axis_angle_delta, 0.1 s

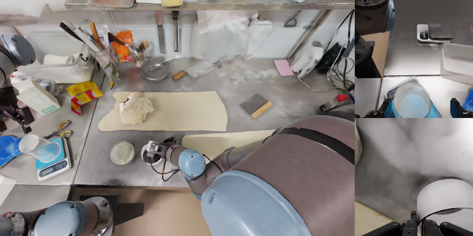R 295 85 44, 43 48 -77, -74 67 0, 7. L 286 597 229, -59 8 -80, 7 100 4, 87. Camera 63 -15 781, 46 1 -89, 1 -100 -1

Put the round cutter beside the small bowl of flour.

right position: 0.0 0.0 -0.4; rotation: -0.58 0.77 0.26 0.2; gripper: 0.0
left position: 0.0 0.0 0.0; rotation: 0.98 0.04 0.17 0.1; gripper: 8.8
